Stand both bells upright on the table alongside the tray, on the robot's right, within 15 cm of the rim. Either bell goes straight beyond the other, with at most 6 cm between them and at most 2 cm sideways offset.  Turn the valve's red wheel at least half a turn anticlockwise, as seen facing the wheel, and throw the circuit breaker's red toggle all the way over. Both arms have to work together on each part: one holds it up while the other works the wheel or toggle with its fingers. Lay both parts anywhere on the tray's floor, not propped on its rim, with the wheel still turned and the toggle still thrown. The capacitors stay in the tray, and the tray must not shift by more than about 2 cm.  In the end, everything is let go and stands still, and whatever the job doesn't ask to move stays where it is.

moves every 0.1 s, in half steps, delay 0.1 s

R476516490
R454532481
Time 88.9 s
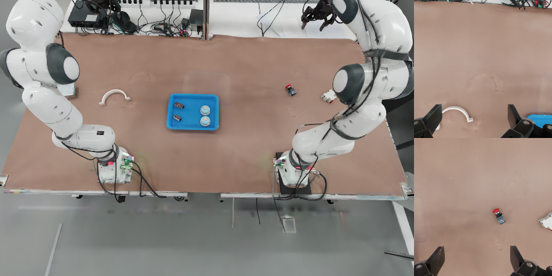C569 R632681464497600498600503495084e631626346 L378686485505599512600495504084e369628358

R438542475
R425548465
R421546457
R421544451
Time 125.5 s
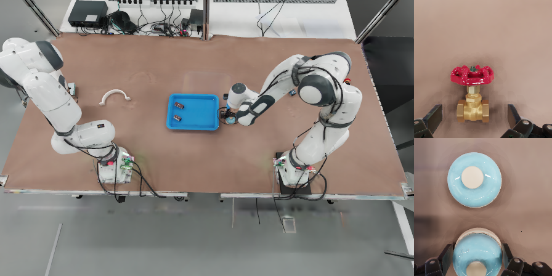C569 R543793394500600499600500500065e602636357 L282792405485595473412500547084e345638370

L504500498
L504500498
L502500496
hold
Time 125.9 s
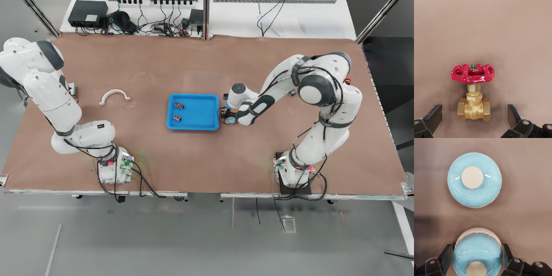C569 R543793394500600499600500500065e602636357 L283792405485595473412500547084e345638370

hold
hold
hold
hold
L502494502500500498488
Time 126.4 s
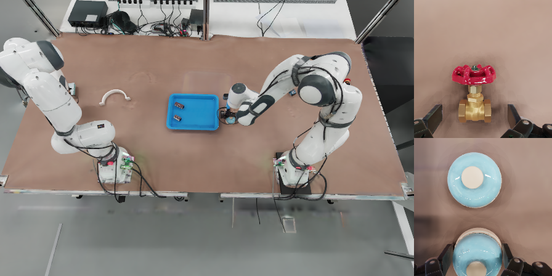C569 R543793394500600499600500500065e602636357 L283793405485595473412500547084e345638370

L502492500500500498488
R502498498500500500519 L500492500500500498460
R502498498500500500519 L500492500500500500460
R502498498500500500519 L500492500500500500460
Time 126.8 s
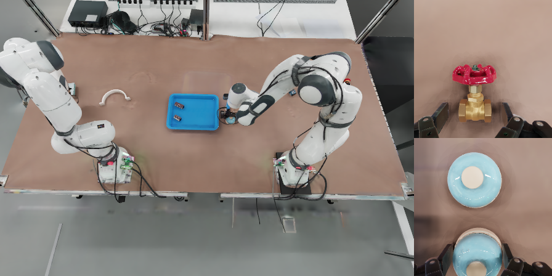C569 R543793394500600499600499500068e602636357 L283792405485595473411500546063e345638370

R500500500500500500514 L500500500500500500460
L500500500500500500460
L500500500500500500461
L500500500500500500461
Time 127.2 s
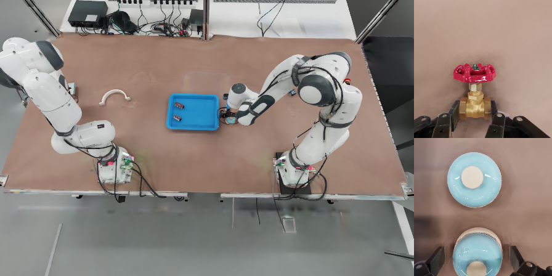C569 R543793394501600499600499500084e603636357 L283792405485595473411499546039e346638369

R500470500 L500480500500500500461
R500438500 L500458500
R496394506500506502500 L500424500
R498360508498514504500 L502394500
R496364520498524510500 L504368498
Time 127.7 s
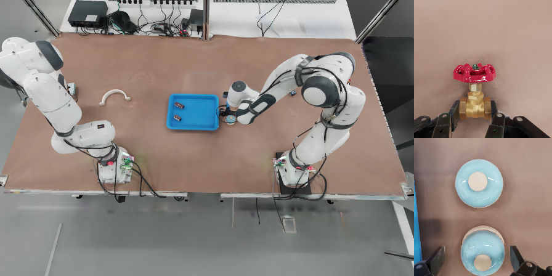C569 R540784395499600499600501495084e606633352 L282787406485595473411499545039e347635366

R494384526498534514500 L504356496
R494418530496540516500 L502388492492550486490
R490444530492544518500 L500426490486592476490
R494470516490532512500 L496460486486588480490
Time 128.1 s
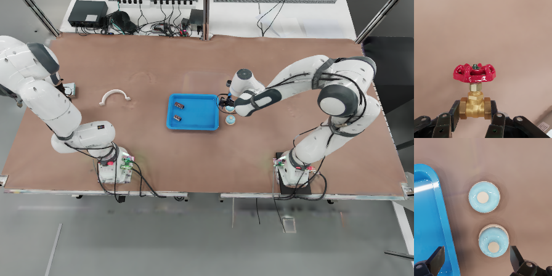C569 R538769401490600502597510477084e612628343 L284771407487596475419504559039e350630356

R486474520490534514500 L494482486482604476490
R476468524488540518500 L490490484480616474490
R474470520492532516500 L488488488482598478490
R470464528490534516500 L486486490482608476490
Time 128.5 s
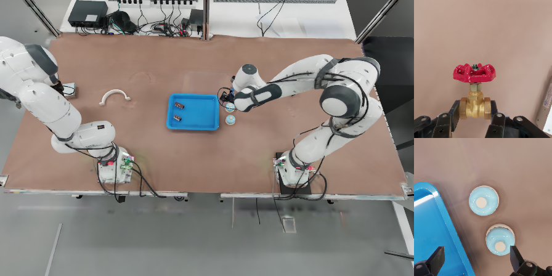C569 R538766404484599500590515460084e613627342 L285771406488596475460518590039e351629354

R466460532490540518500 L486486492480618474490
R470466526490532516500 L486484492482598480490
R468462530490534518500 L484484492482608476490
R466460534488538520500 L484484492480618474490
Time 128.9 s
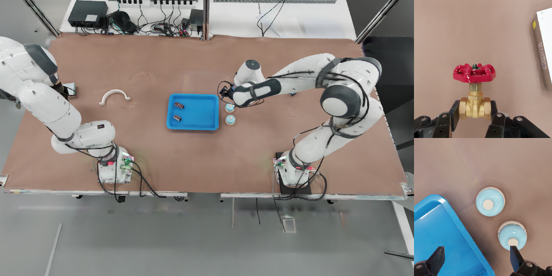C569 R535763408477597500581519445084e614627342 L285771406487596475512526596039e351629354

R470466528490530516500 L482484492482598478490
R472466526488528516500 L508482510488570484490
R472468524488526514500 L532480528492546488490
R470466524486528516500 L555478543494536488490
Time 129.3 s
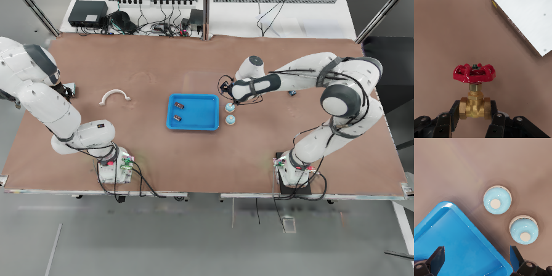C569 R532759412471596501570522432084e614627342 L287771407488596475552527581039e351629354

R474470520488524514500 L551476539494528488490
R472470520486524514500 L557474543496524486490
R472470522486526514500 L561472547498524486490
R470468524484528516500 L569470553498526484490
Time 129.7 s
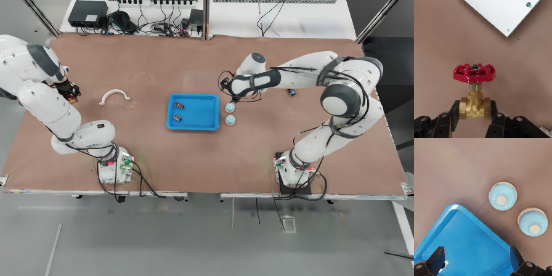C569 R531757415466594502561523424084e614627342 L295772412490596475562525574039e352629355

R472472520486522514500 L559470545498522488490
R472472522484522516500 L561470545498524486490
R472470522482524516500 L565470547500524486490
R470468524480526518500 L573472551500526484490
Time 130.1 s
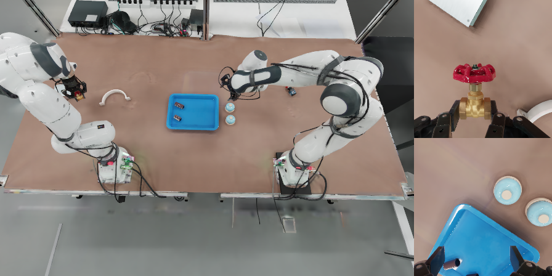C569 R529753418461592503548523416084e615627342 L307771419495597476572520566039e354629356

R472472520482522514500 L559472543500522486490
R470472522482522516500 L563472543500524486490
R468472522480522516500 L567472545500526484490
R466472526478524518500 L575472549500528484490
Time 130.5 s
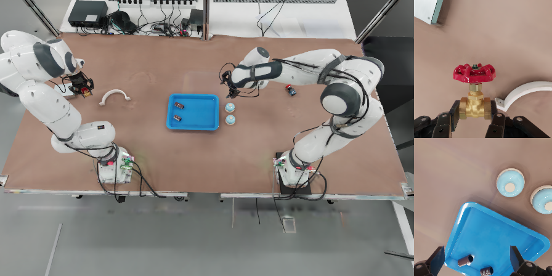C569 R527750421456590503536521409084e615627343 L318770425499597478580514558039e356629357

R468476524482520516500 L563474541500524486490
R466476526480520516500 L565474543500524486490
R464476527478522518500 L569476543502526484490
R462476529476524520500 L577476547502528482490
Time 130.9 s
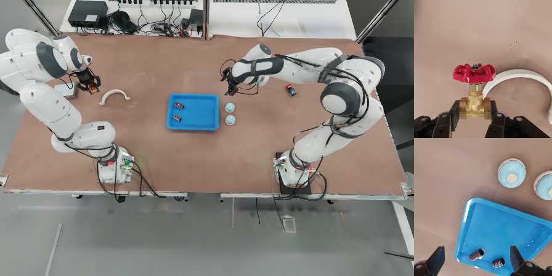C569 R525746424452587503525517405084e615627343 L329769430503598479587507548039e358629357

R464480527480520518500 L563478541500524486490
R464482529480520518500 L567480543502526486490
R462480531478520518500 L571482545502528484490
R458478533476522520500 L581482549502530482490
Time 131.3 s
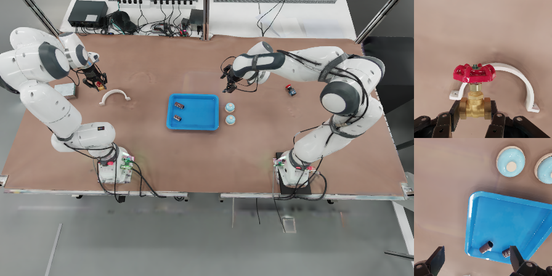C569 R523744427447585503513511401084e615627344 L340768435508598480593500538039e360629358

R462480531478518518500 L567484541502526484490
R460480533478518518500 L569486543502526484490
R460480533476520518500 L573488543504528484490
R456476535476522520500 L583488547504530482490
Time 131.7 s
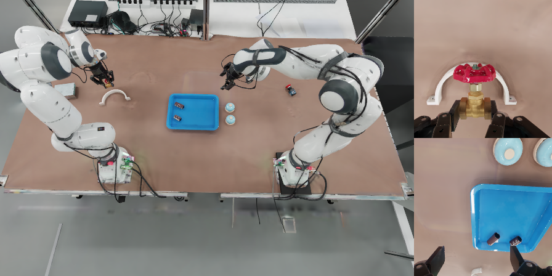C569 R521741430443582502502504400084e615628345 L351766440513597482596492526039e361629359

R460480531478518518500 L569488541502526484490
R458480533478518520500 L573488541504526484490
R458480533476520520500 L575488541504528484490
R455478537474522522500 L585486543506532482490
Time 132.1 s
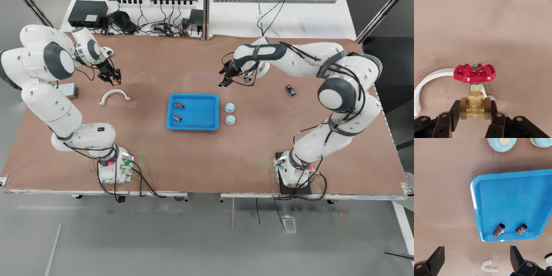C569 R519738433438579502491496401084e615628347 L362766444517597483598485514039e363630361

R460482533478516518500 L569486537504526484490
R450492531480514518500 L573486537506526484490
R440504531480514518500 L577486537506528482490
R430512531478514520500 L589486539508532480490
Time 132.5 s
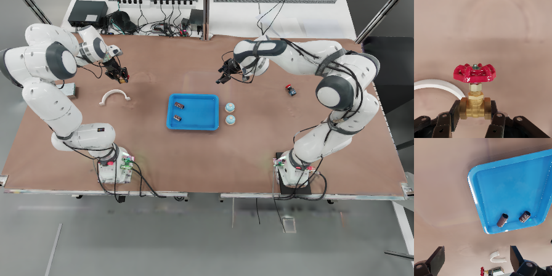C569 R516737436435576502482488402084e614629350 L373765447522596484597478501039e364630362

R436512525482510516500 L568488533506524486490
R446508521488506514500 L574488533508526486490
R456500515492504512500 L578488533510528484490
R464494513494502510500 L591486537512532480490
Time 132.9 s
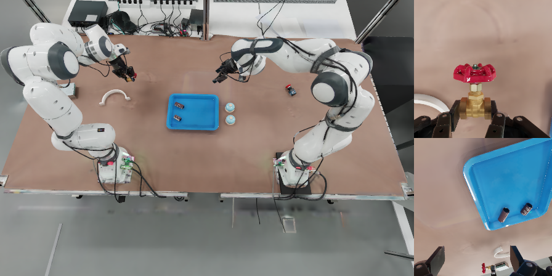C569 R512740438432574501479482404084e612631354 L384764450527595484595471488039e366631364

R468490510496502510500 L599486539514534480490
R468490510496500510500 L603488539516534480490
R472494508496500508500 L601488539516532480490
R482500506498498506500 L603488535516532480490
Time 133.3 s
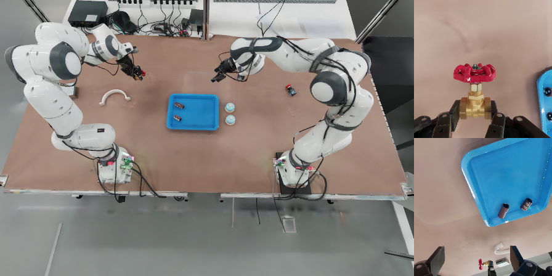C569 R509738439430572501478480405084e612632355 L398763452533593486589464472039e368632365

R490502504 L602488533518534480490
L598486531518532480490
L600486529518534480490
R506498498 L602486525520534480490
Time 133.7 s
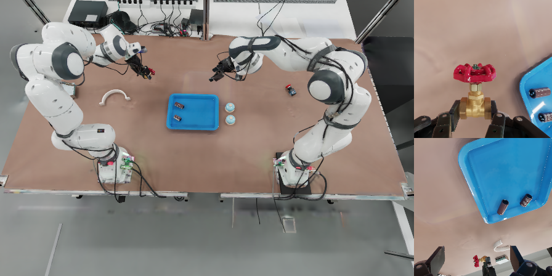C569 R507739439429571500479478405084e611633357 L412763453539591487580460456039e370633367

R506496498 L600486525520532480490
R506498498 L602484523520532480490
R506498498 L604484518522532480490
R506498498 L600484519520530480490
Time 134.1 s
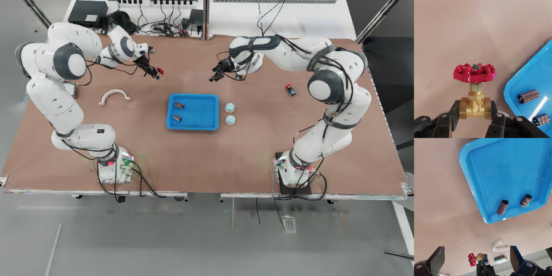C569 R507739439429570500480479404084e611633357 L426762454544589489569458440039e371634368

R506498498 L602484517522530480490
R504498496 L606482512524532480490
R504498496 L602482513522530480490
R502498496 L604480508524530480490
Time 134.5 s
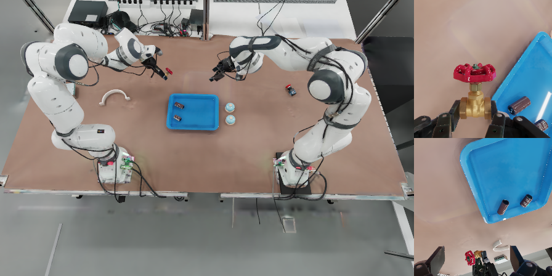C569 R508739440429570500480479404084e611633357 L439761453550586491556460427039e373634369

R502498496 L606480508524530480490
R504498496 L602480509524528480490
R504498496 L604480504526530480490
R504498496 L606480500526530480490
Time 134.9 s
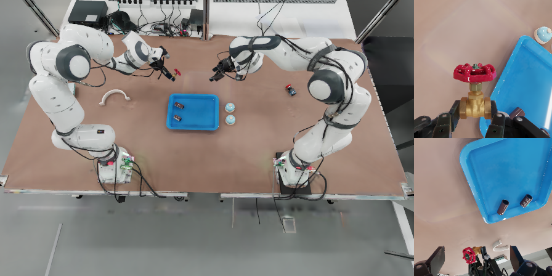C569 R508739440429570500480479404084e611633357 L452761451555583493542465416039e375635371

R504498496 L602478501526528482490
R504500496 L606478496526528480490
R504500496 L608476494528528480490
R502500496 L604476494526526480490
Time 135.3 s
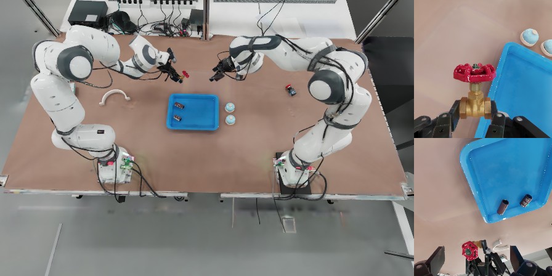C569 R508739439429570500480479404084e611633357 L465760447560580495527474407039e377637372

L606476492528526480490
L606474490528526480490
L602474491526524480490
L580474499520518484490
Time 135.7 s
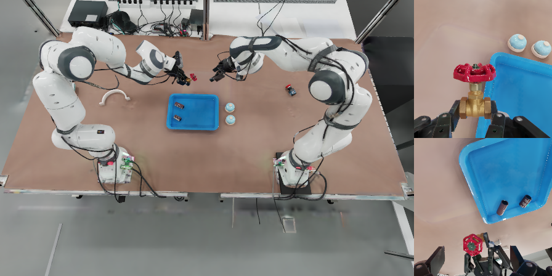C569 R508739439429570500480479404084e611633357 L477760443565576497514485402039e379638374

L572474503518514486490
L564472507516512486490
L562470507514512486490
L560470505514512486490
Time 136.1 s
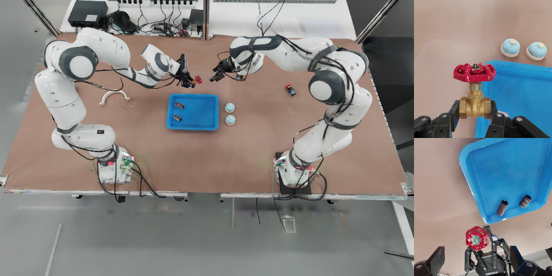C569 R508739439429570500480479404084e611633357 L484760440567575499507492401039e380639376

L554470507512510486490
L550472509510508486490
L548472511508506488490
L546470513508506488490
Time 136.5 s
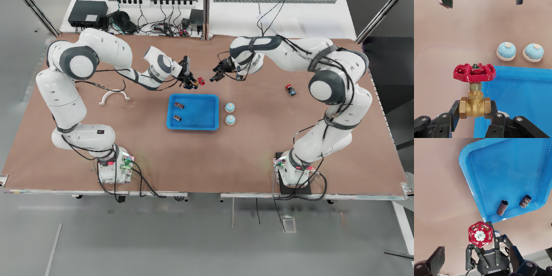C569 R508739439429570500480479404084e611633357 L488760438568573499503496400039e381640377

L546470513508506488490
L544470513508506488490
L538470515506504488490
L534470518506502490490
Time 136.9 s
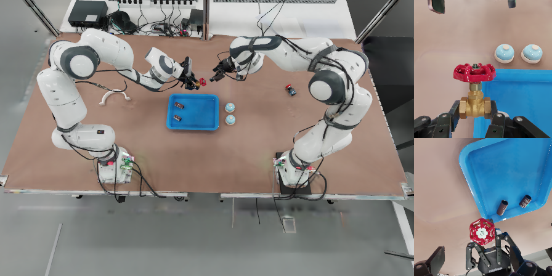C569 R508739439429570500480479404084e611633357 L490760437569573499500498400039e381641378

L530470520504500490490
L528470520504500490490
L528470520504500490490
L528470520502502490490
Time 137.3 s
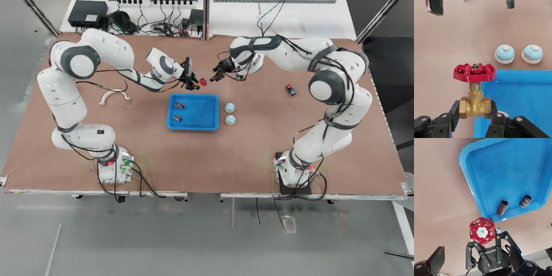C569 R508739439429570500480479404084e611633357 L491759437569572500500499400039e381641378

L524474518502500492490
L514482514500500494490
L504492506
hold
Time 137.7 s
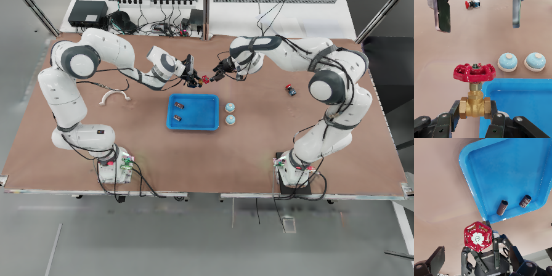C569 R508739439429570500480479404084e611633357 L495756440572570501500500400039e381642379

L496500498
L496500496
L498500494
L500498494
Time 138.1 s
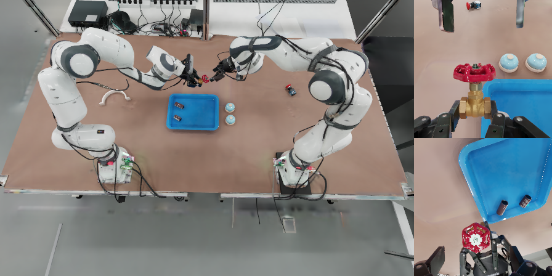C569 R508739439429570500479479404084e611633357 L494756440572569500500500400039e380642380

L500498494
L498500496
L496500498
L496500498
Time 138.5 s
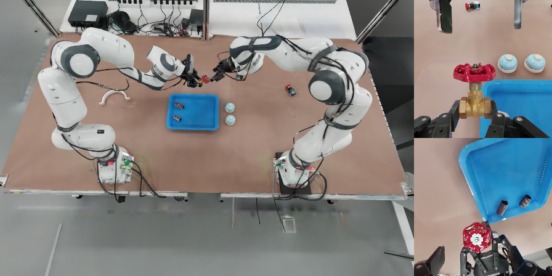C569 R508739439429570500479479404084e611633357 L494756440572569500500500400039e380642380

L496500498
R488514504 L496500498
R476526506 L496500498
R468536506 L496500498
R462544511502500500500 L496500498
R464540515 L496500498
R464536517 L496500498
